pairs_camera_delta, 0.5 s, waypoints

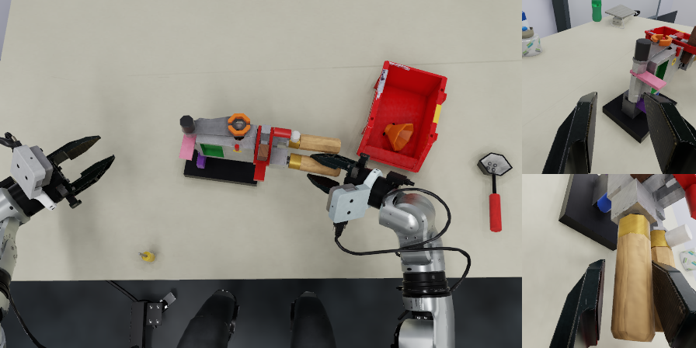R 89 -10 754, -82 -35 45, 10 -87 -49, 32. L -234 -34 672, 77 -57 28, 63 75 -20, 34. Camera 823, 0 -26 -97

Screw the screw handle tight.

R: position x=+6 y=+2 z=-5 rotation rx=+23.4 ry=+2.7 rz=-0.1 grip=-1 | L: position x=+0 y=+0 z=+0 grip=+1
